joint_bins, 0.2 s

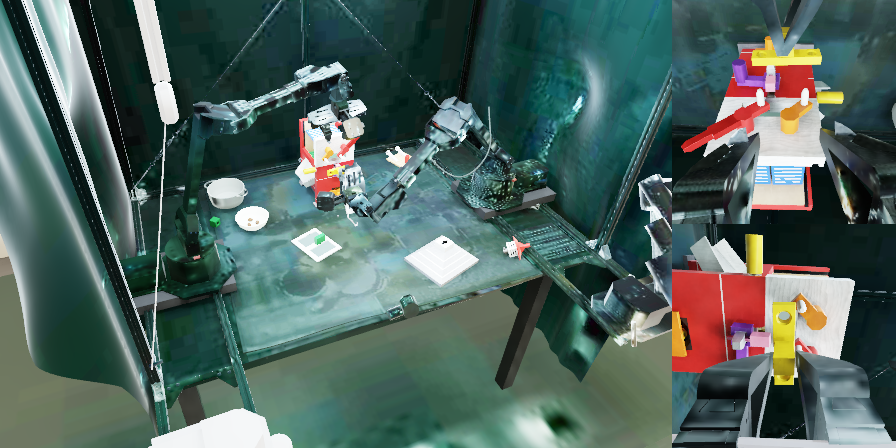R joints 14 42 -8 -82 101 34, 90 9 169, 100 1 -1, 1 5 100, 13. L joints 9 17 -26 14 93 96, 119 19 275, 25 -7 -97, -4 100 -8, 43. Camera -1021 484 936, 73 -30 -62, -38 -93 0

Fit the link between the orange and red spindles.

126 127 129 127 126 128 0 129 131 125 127 131 133 203
